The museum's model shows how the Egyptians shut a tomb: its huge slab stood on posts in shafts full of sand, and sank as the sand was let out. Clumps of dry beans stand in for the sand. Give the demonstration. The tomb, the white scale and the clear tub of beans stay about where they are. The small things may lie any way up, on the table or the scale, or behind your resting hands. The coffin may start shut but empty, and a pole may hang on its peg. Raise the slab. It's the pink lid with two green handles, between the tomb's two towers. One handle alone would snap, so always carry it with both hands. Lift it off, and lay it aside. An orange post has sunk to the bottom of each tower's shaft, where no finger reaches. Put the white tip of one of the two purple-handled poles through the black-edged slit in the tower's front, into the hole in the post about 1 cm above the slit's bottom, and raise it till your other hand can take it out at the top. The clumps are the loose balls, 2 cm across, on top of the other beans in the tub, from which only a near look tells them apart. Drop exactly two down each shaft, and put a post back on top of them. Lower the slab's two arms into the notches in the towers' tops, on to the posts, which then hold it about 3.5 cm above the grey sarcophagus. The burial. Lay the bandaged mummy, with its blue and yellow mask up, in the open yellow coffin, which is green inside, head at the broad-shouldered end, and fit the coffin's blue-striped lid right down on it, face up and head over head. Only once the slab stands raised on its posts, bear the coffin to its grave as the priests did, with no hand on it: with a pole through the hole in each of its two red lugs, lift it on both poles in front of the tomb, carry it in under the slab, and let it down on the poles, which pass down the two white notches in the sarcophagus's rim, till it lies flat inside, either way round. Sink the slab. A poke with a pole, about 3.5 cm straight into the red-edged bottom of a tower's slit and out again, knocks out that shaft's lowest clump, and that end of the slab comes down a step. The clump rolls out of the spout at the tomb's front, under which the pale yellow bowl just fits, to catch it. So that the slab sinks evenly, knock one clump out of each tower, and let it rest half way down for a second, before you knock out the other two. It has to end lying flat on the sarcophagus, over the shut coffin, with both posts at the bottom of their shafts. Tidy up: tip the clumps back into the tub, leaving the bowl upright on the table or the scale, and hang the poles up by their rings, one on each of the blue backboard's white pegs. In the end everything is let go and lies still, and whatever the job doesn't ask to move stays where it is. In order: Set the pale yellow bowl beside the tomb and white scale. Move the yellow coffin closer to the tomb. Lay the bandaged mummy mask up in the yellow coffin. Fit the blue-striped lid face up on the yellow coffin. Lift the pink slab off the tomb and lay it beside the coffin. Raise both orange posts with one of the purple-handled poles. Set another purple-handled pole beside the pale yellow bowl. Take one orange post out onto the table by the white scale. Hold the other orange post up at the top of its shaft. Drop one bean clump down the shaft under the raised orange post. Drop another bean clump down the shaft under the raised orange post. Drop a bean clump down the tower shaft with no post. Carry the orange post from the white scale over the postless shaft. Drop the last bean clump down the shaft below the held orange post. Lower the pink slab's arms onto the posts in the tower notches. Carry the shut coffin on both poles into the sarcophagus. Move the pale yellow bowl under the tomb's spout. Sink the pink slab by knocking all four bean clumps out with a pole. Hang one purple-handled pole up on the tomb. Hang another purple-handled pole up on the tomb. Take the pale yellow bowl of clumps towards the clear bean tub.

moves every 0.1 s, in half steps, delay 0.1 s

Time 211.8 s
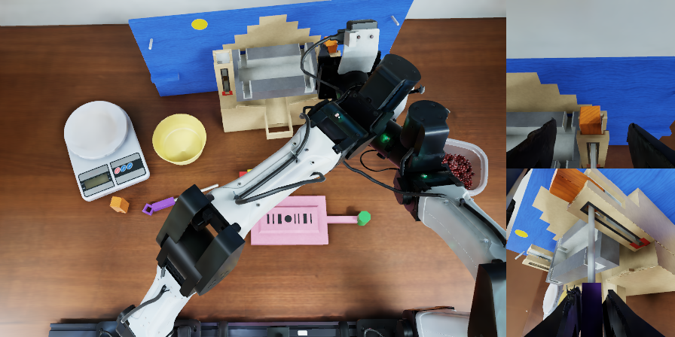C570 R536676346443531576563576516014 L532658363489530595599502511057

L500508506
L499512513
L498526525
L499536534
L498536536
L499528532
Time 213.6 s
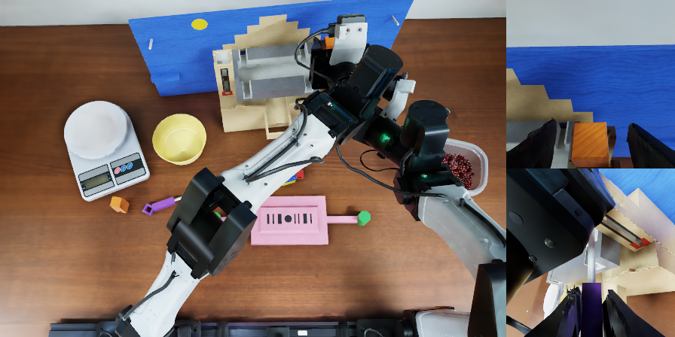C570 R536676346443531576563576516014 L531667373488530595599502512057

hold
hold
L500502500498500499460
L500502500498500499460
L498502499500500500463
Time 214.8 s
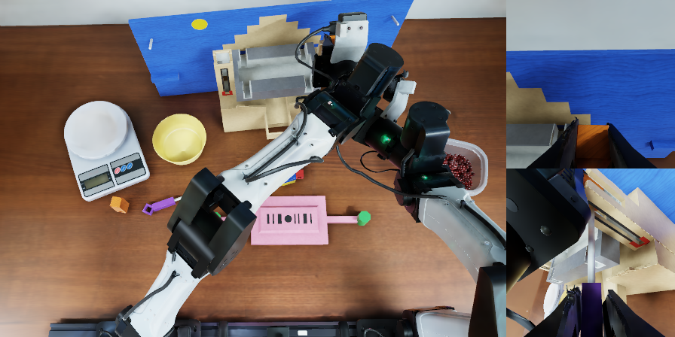C570 R537676343443532576563576515014 L531666374489530595599501511022

R512510405
R512512405496500498490 L498496499
R508530423490500498490 L498496499
R507540442487500499490 L498494499
R505540467490500498490 L498496499
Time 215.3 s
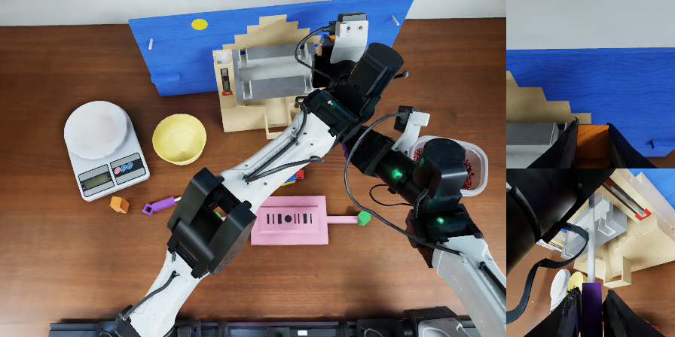C570 R538673327443530577563576516014 L531667374489531594599501511022

R504538480490500498490 L498494499
R504538486490500498490 L498488499
R504538486490500498490 L499480497
R504538486490500498490 L498460499
R504538486490500498490 L498444499
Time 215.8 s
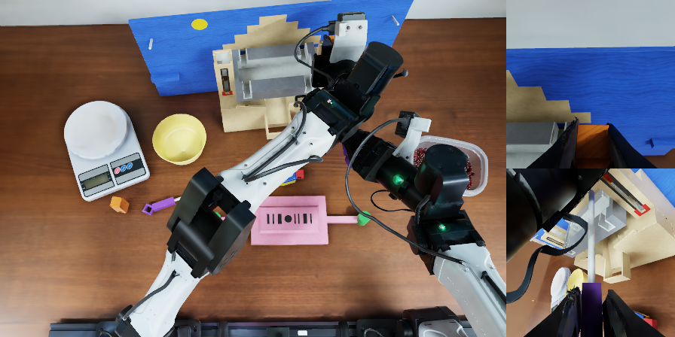C570 R538673326443531576563576516014 L531666374490533594599501510022

R502532490492500499490 L499430497506496500490
R500518494 L499430497507496499490
R501510498 L499452497504496500490
R500506500 L501472498
R500504500 L503492499
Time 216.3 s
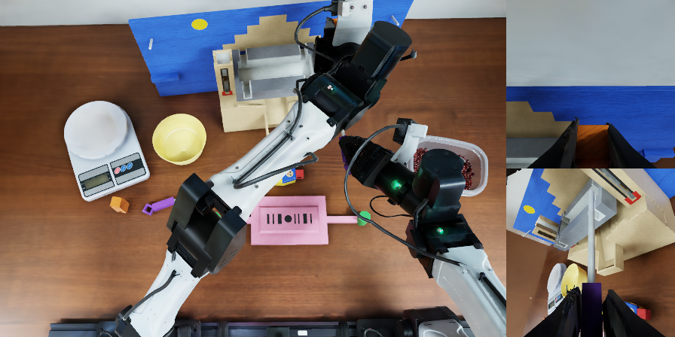C570 R539677325443534575563577513014 L531653373490531595599499510022

L504504500
L504510500
L504510500
L503506499
L503504499
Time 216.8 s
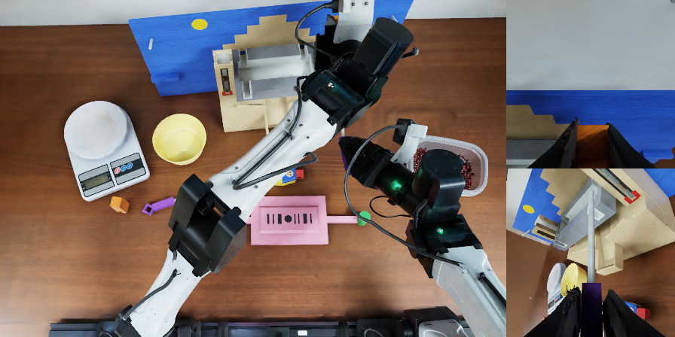C570 R539677324443534575563577513014 L531653374490531594599500511022

L503504499
L503504499
hold
hold
hold
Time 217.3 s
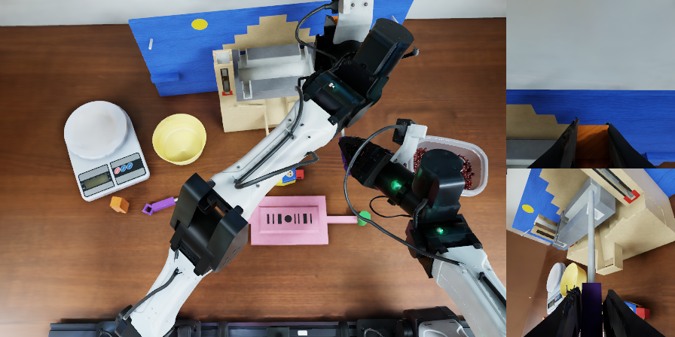C570 R539677324443534575563576513014 L530654374488531594599501512022

hold
R514528508493512480490 L503486499506502500490
R528558516487526460490 L503474499512502503490
R544582529481540436490 L490458492521500507490
R560582543485550422490 L477452482525500513490
R573574554491556414490 L426458454516500513490
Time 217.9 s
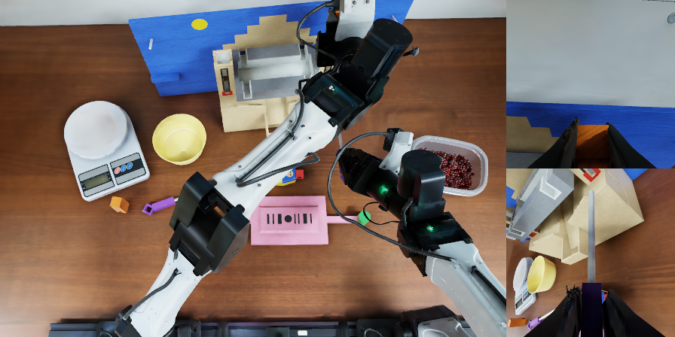C570 R540691323458554573578563498014 L531652376488522597599497513022

R582566558492560410490 L380456430508502512490
R587566556490562409490 L348454417506502507490
R589564552491564407490 L335458422506502502490
R571542543499550430490 L337478428
R553520533508538456490 L350496429498506504490
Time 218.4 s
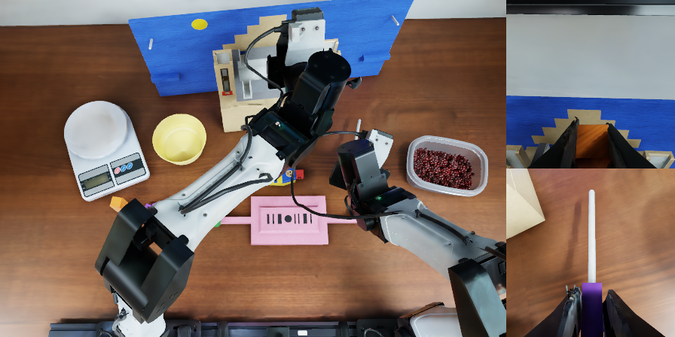C570 R551715330521574564594503466014 L503647361484515598599501516022

R535502525514526478490 L370502433499510502490
R515500526517516490490 L382502435500510500490
R506506522515512495490 L430498455500512500490
R504516512508510497490 L471500475500512500490
R507518503503508497490 L501506487499512502490
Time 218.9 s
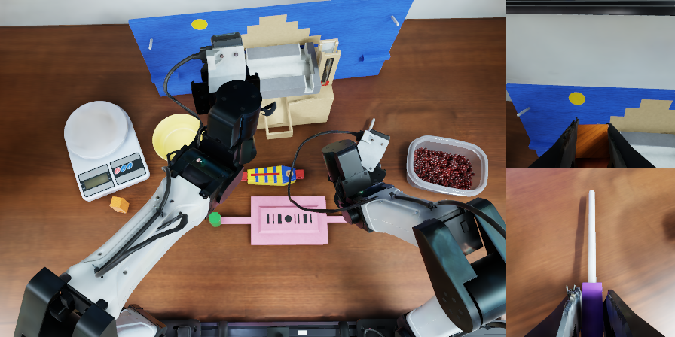C570 R555720333533568565591496459014 L481645352483515597599500517022

R506512502503508497490 L502514490498510504490
R506502502504508500490 L498510488499508502490
R506502500503506499490 L498508488499508502490
R505500498503506499490 L497502492500506500490
R505500498503506499490 L496494494
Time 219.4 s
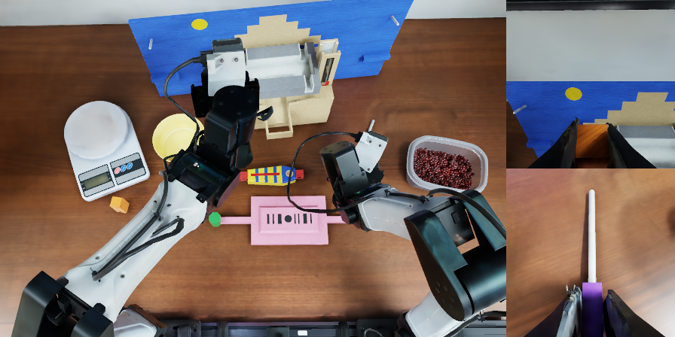C570 R555721333533568566591496458014 L482648351486516598599502513022

R505500498503506499490 L497494497
R505500498503506499490
R504500500503506499490
hold
hold
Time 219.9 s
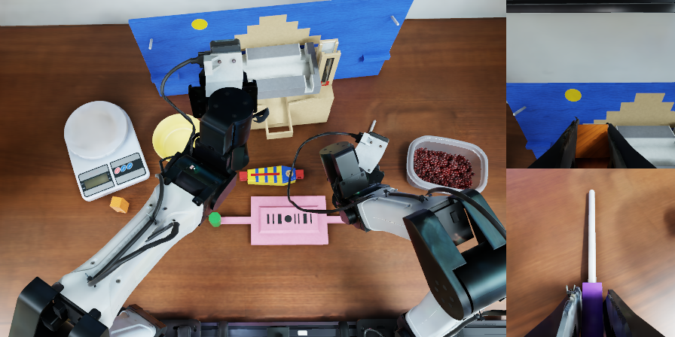C570 R555721333535567565590496457014 L481647351488516598599501512022

hold
R500498500500500500524
R499498502500500500524
R497498501500500500517
hold
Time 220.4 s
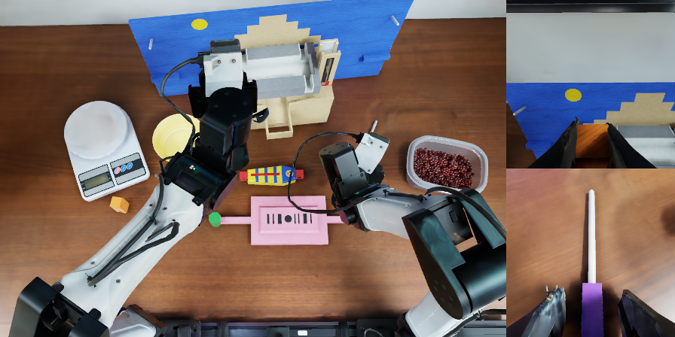C570 R556721333535567565589496456036 L481647351488516598599501512022

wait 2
R500488506
R498476510
R495444522
R494416530
R492382534508498508479
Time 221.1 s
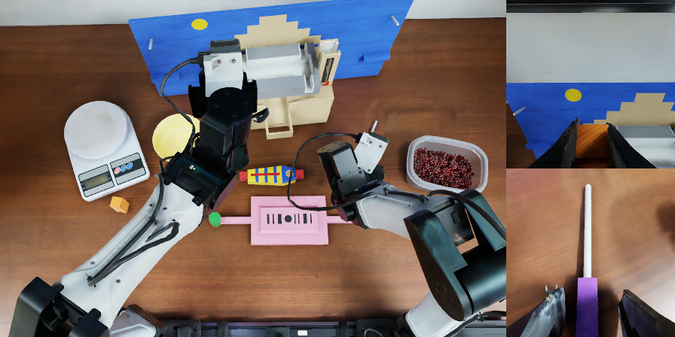C570 R556719332538570561589490456036 L481647351488516598599501512021

R492360534509496510479
R524354516485492520490
R555356503462486528500
R587386493454482537500
R596418488452474543500
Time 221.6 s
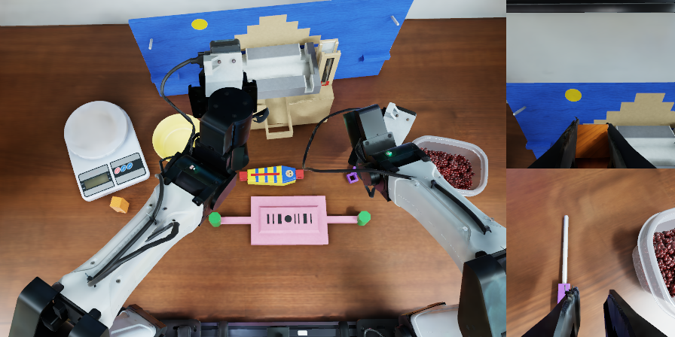C570 R565698330535582545589486456016 L481647351488516598599501512021

R590484477447468543500
R576528484449464544500
R532538496466466534500
R500518504487472525500
R483488515505480515500
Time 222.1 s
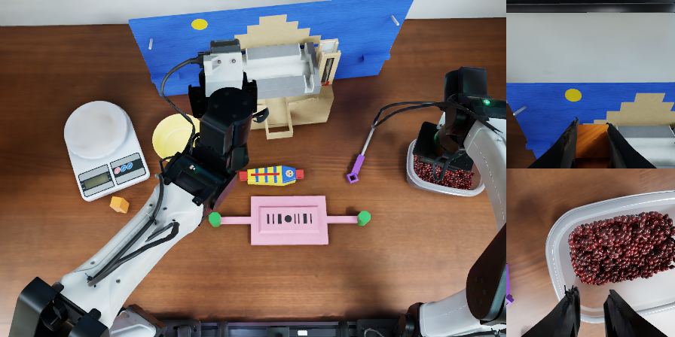C570 R586698325514598513594491467016 L481647351488516598599501512021

R484480517508486512500
R489482515507492509500
R492482514506492507500
R496486509505496504500
R498492504
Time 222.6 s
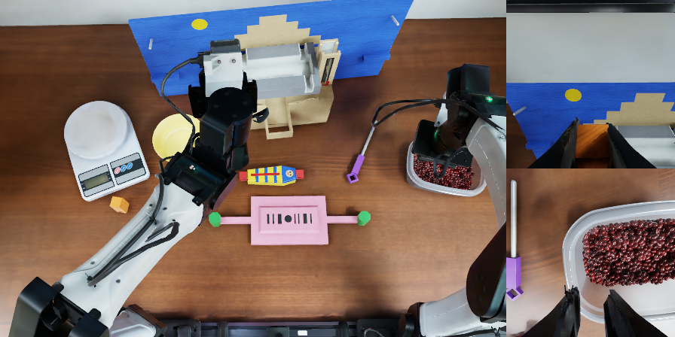C570 R584696327509598516596496472016 L481647351488516598599501512021

R502496501
R502496501
R504496502
R502496501
hold
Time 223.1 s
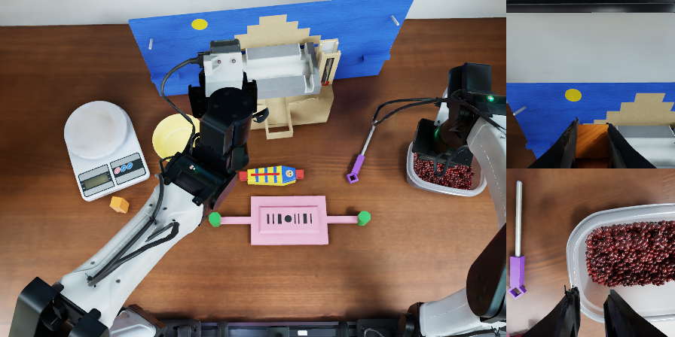C570 R583696327508598516596497472016 L481647351488516598599501512021

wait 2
R529514488
R555528477
R574544464
R573554455
R541540465497494503500
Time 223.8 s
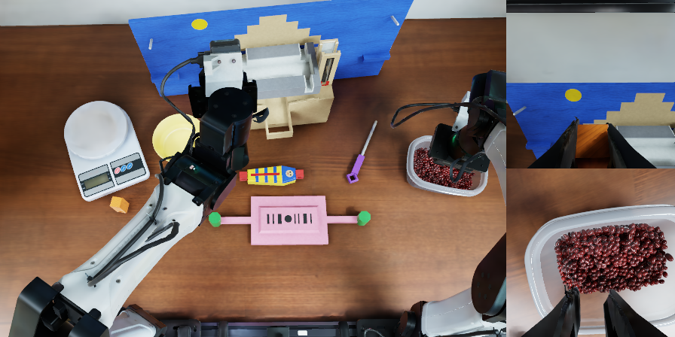C570 R595700324509598516595496468016 L481647351488516598599501512021

R512524477497492503500
R490516487499492502500
R489514489499494502500
R489514489
R491512490
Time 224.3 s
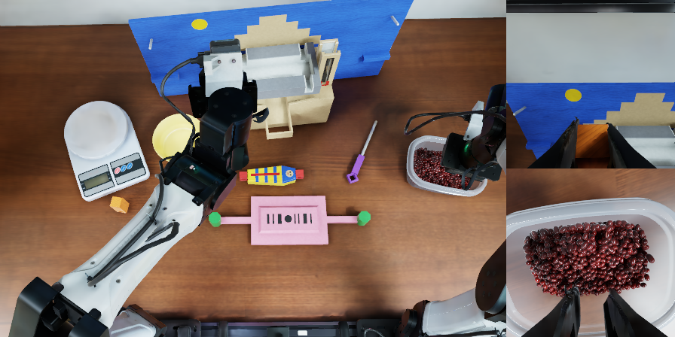C570 R598702322509598516595496470016 L481647351488516598599501512021

R492508492
R493504495
R496502498
hold
hold
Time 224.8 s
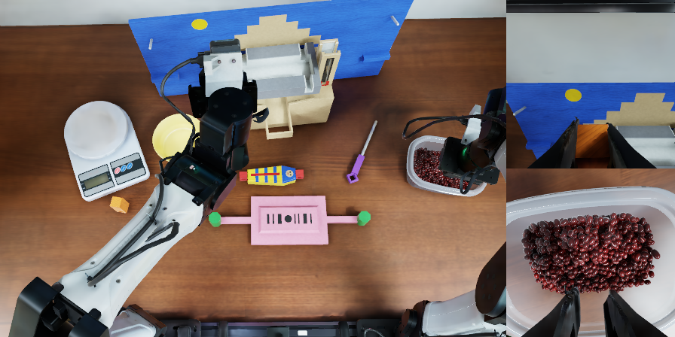C570 R597703321508598516596497471016 L481647351488516598599501512021

hold
R507502503497500501500
R517504507495500502500
R535508515490500502500
R558512522485502505500
R565520527485500505500
R559524525485500505500
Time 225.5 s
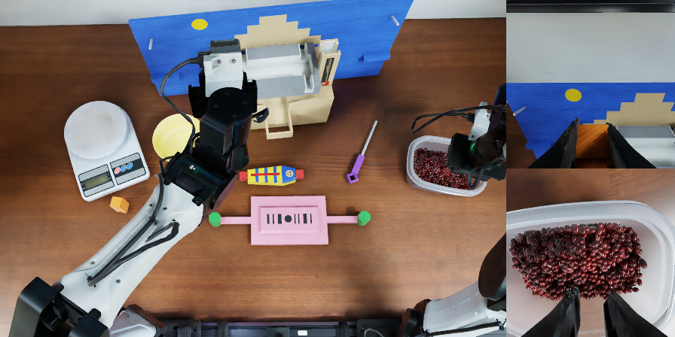C570 R604704323506599511595497470016 L481647351488516598599501512021

R538524518490498502500
R522524514
R511516509
R510512506
R510512506
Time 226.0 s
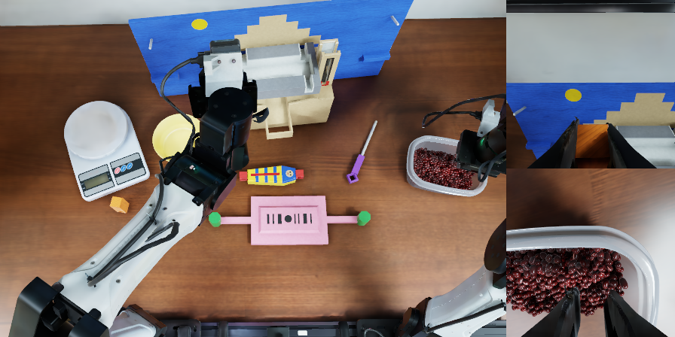C570 R607706324505600507596497472016 L481647351488516598599501512021

R510512506
R510512506
R510512506
R510508506
R508500506
R507496505
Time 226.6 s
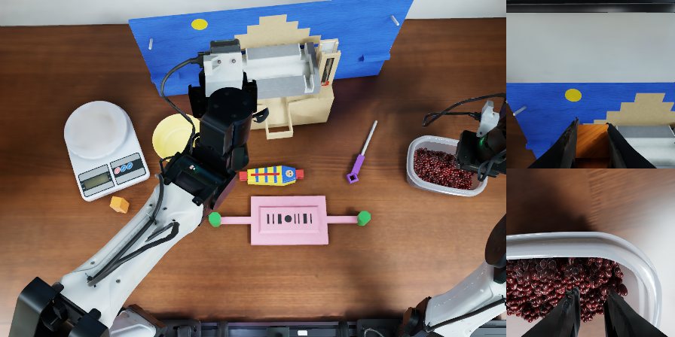C570 R608708325505600506596497471016 L481647351488516598599501512021

R503498503
hold
hold
R499504497
R501508498
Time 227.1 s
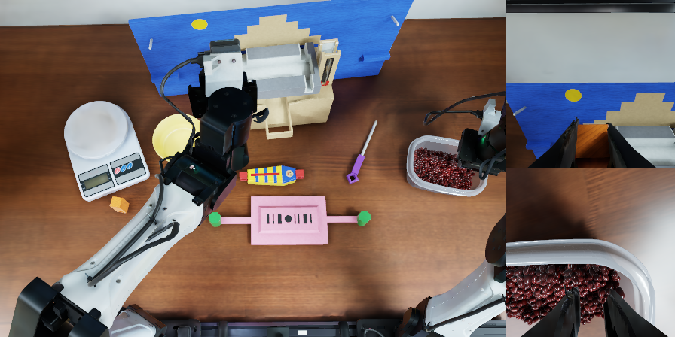C570 R608708325505600506596497471016 L481647351488516598599501512021

R501514498
R500522500
R499526497497500501510
R495530491497500501510
R495532487497500501505
R492532482
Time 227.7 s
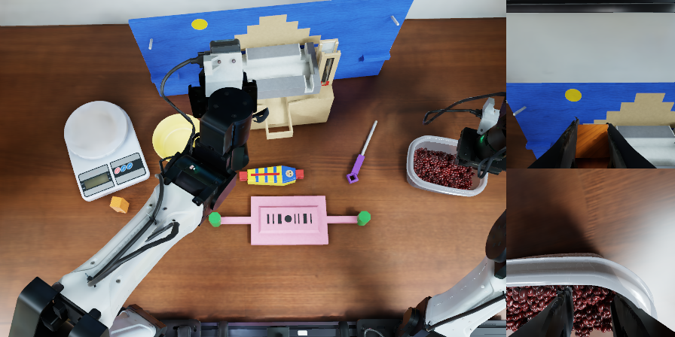C570 R609710327505600508596498471025 L481647351488516598599501512021

R491534479495500502500
R493534480493500501500
R495532481493500501500
R496530479494500500500
R496530479494500500500
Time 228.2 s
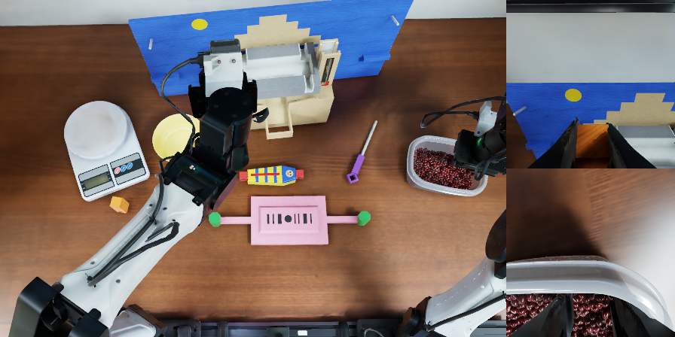C570 R608712327504599509596499472025 L481647351488516598599501512021

R496528479491500501500
R498526480492502499500
R498524480492502499500
R498526480492502499488
R498526480492500499488
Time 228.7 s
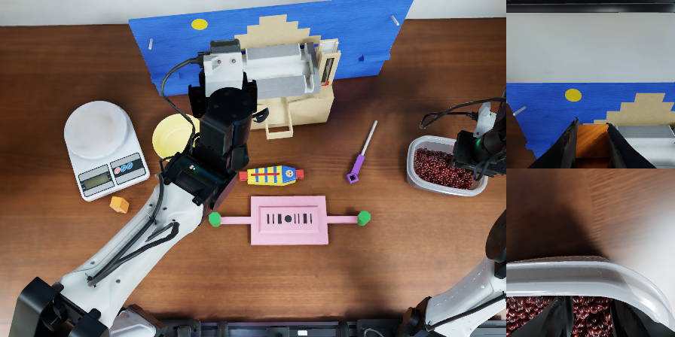C570 R608713327504599509596499472022 L481647351488516598599501512021

R496526479491500501494
R495518481493500501500
R499512487
R498510488
R504498500499500497500
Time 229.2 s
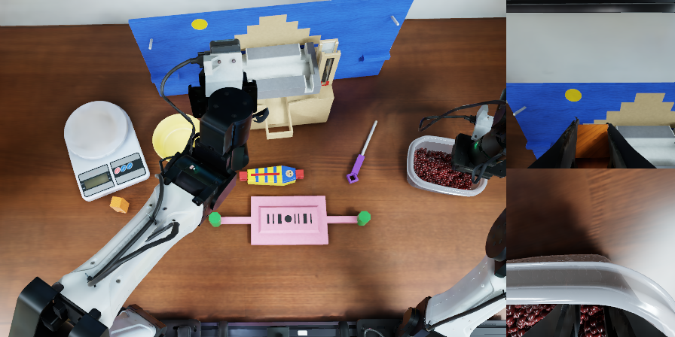C570 R608715326504600508596499472016 L481647351488516598599501512021

R509488510504500495500
R510460513501500498500
R510434513496500498500
R510404517
R510388522508500497500
R490396518513500495500
R473404517518500492500
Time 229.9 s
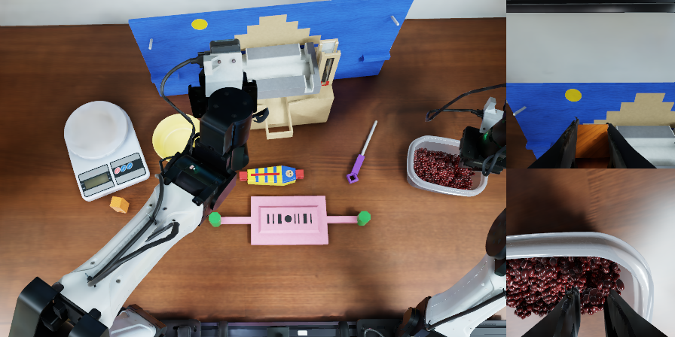C570 R608705324502600500596498472016 L481647351488516598599501512021

R439422516523500492500
R409436516525502491500
R389458506524502495500
R390470504521506496500
R417472502519508497500
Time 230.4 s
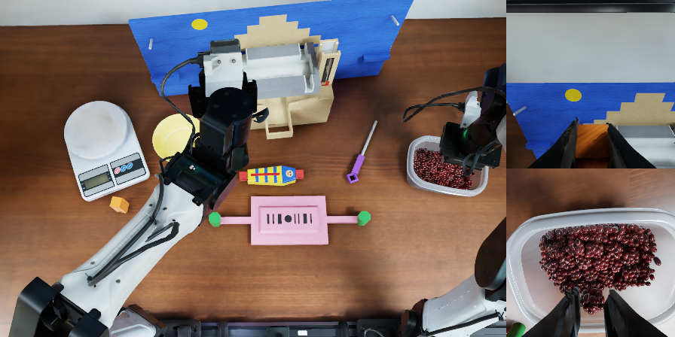C570 R592699324506599509597497475016 L481647351488516598599501512021

R441470506516510498500
R471468507514510497500
R484468508513508499500
R490468509513506499500
R492466510513504499500
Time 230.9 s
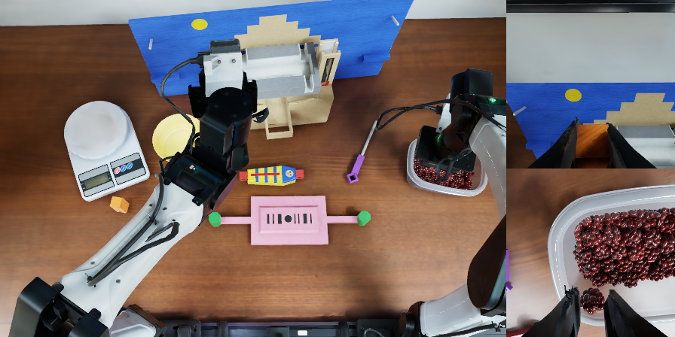C570 R585700324507599510596496472016 L481647351488516598599501512021

R492466510513502499500
R492466510513502499500
R492472508511500500500
R494484504
R497494503
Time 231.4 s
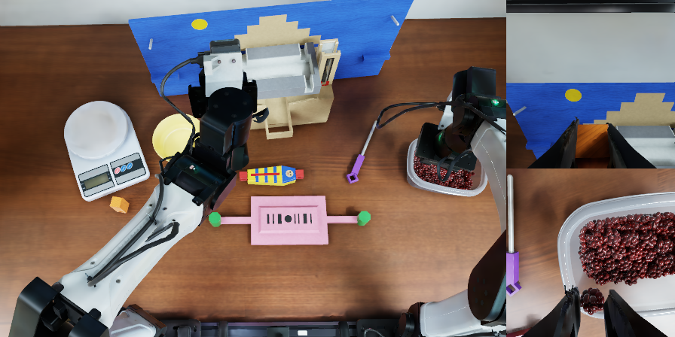C570 R585696325508599515596497471016 L481647351488516598599501512021

R497498503
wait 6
R551526487
R604556474
R590554466
R548538468492492499500
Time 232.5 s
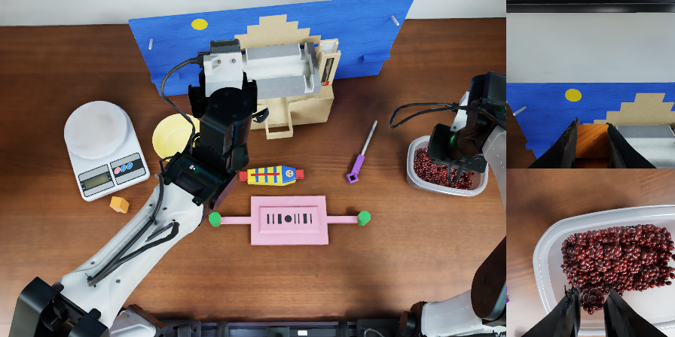C570 R596700323509598518594498466016 L481647351488516598599501512021

R506524485493488501500
R498522488493490501500
R498522488493494501500
R498522488493496501500
R499518491495496502500
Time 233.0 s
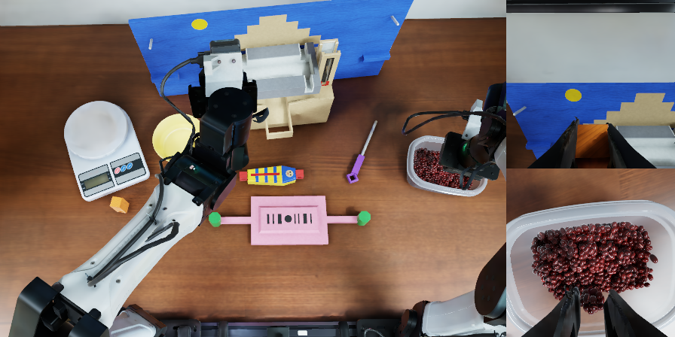C570 R597701322509598518595497470016 L481647351488516598599501512021

R500514494
R500510496
R501508498
R501504498
hold
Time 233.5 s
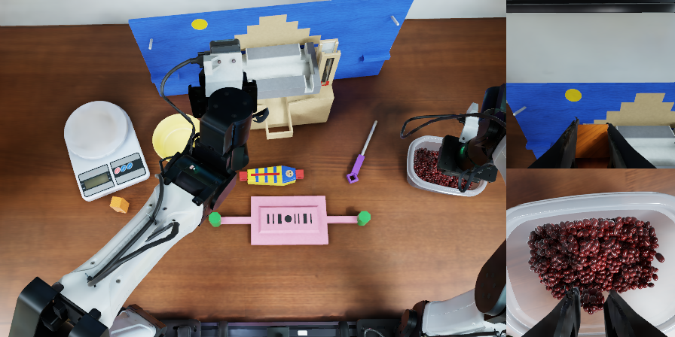C570 R596703322508598516596497472016 L481647351488516598599501512021

hold
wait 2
R503508508505510498500
R503516514508518497500
R502530520510530496500
R501540524513538495500
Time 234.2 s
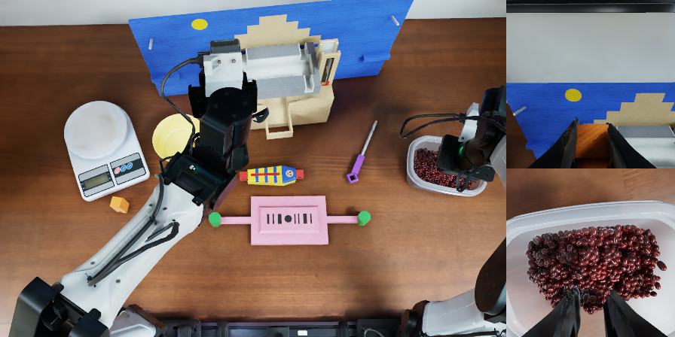C570 R597705324509597520595498469015 L481647351488516598599501512021

R500538515509530495500
R499530502500520496500
R500514500497512497500
R500506500497508497500
R500504500500506496500
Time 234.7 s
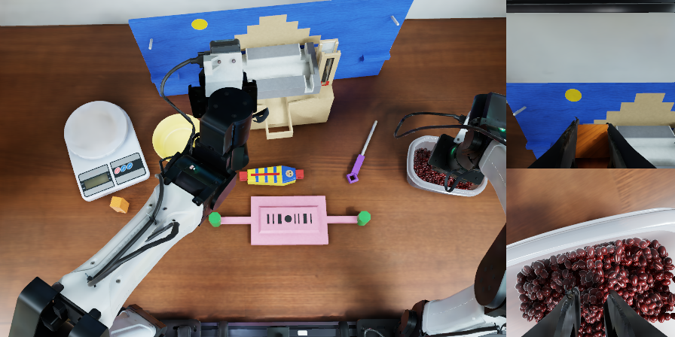C570 R597710326513596524590499457015 L481647351488516598599501512021

hold
hold
R498504499
R497506501
R499514502
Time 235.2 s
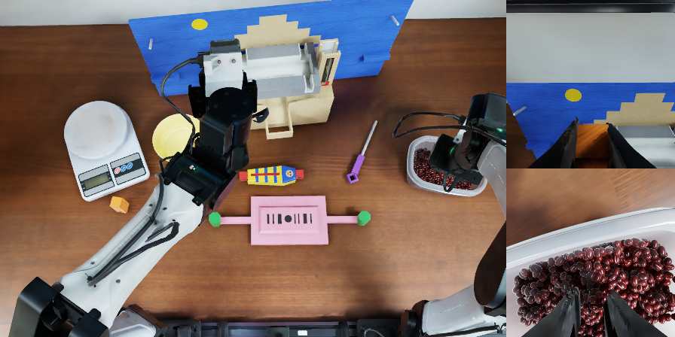C570 R598711326514596524589498455015 L481647351488516598599501512021

R500520504
R499524502496500498510
R498526499496500500510
R496524498497500501506
R499520502
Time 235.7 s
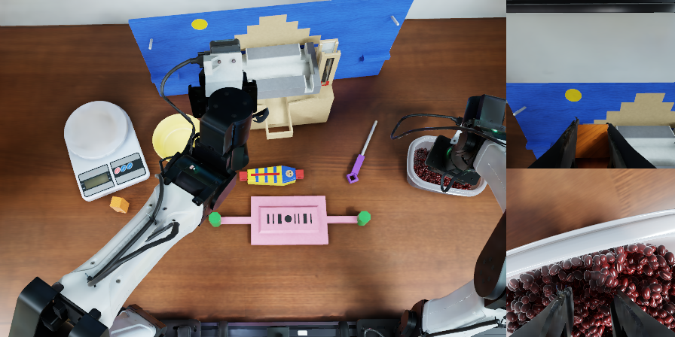C570 R598715328515596524589497455025 L481647351488516598599501512021

R499520497
R497522497
R498520495
R496518494
R497516492
